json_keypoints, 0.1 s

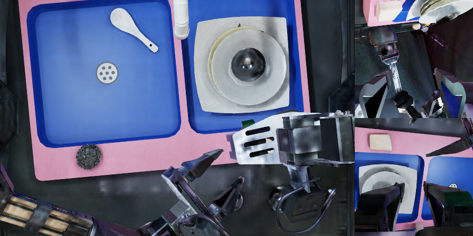R -32 -130 275, -4 21 -98, -17 96 21, 26. L -101 -103 187, 61 -77 -20, 79 56 26, 63. Camera -2 0 859, -1 -1 -100, 0 -100 1
{"right": {"points": [-26.9, -154.5, 392.3, -27.7, -152.0, 270.1, -35.5, -107.6, 279.8]}, "left": {"points": [-174.5, -10.9, 210.7, -68.6, -79.7, 197.6, -133.8, -126.1, 176.3]}}

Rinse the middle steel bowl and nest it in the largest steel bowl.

{"right": {"points": [-45.9, -145.5, 408.0, -46.1, -144.2, 285.7, -54.4, -98.5, 295.4]}, "left": {"points": [-187.3, -38.0, 208.2, -88.5, -111.0, 176.3, -158.6, -150.5, 156.9]}}
